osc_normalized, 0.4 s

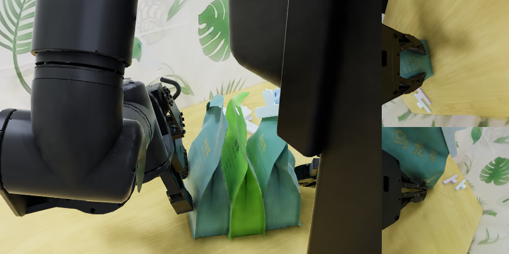R 110 -153 25, 71 1 -71, -33 -88 -34, 0. L 172 42 39, 12 -40 -91, 86 -41 30, 62. Camera -552 479 743, 71 -43 -56, -52 -85 0

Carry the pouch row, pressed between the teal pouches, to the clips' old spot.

[-0.050, -0.100, -0.019, -0.002, -0.001, 0.005, 1.00, 0.047, 0.103, 0.003, 0.007, -0.005, 0.005, -0.28]
